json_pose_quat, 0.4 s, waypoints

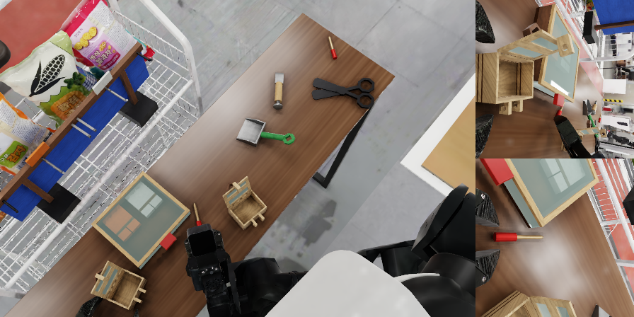R 377 -73 35, 58 -39 -72, -55 -83 0, 27. L 412 153 35, 30 -88 -36, -95 -32 0, 80. Camera 169 43 1054, 24 -29 -93, -76 -65 0
{"right": {"position": [0.377, -0.073, 0.035], "rotation": [0.110, 0.887, -0.268, 0.359], "gripper": 0.027}, "left": {"position": [0.412, 0.153, 0.035], "rotation": [0.328, 0.669, -0.481, 0.462], "gripper": 0.080}}

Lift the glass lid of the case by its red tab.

{"right": {"position": [0.406, -0.074, 0.101], "rotation": [0.072, 0.890, -0.148, 0.425], "gripper": 0.028}, "left": {"position": [0.382, 0.178, 0.064], "rotation": [0.306, 0.690, -0.439, 0.488], "gripper": 0.040}}
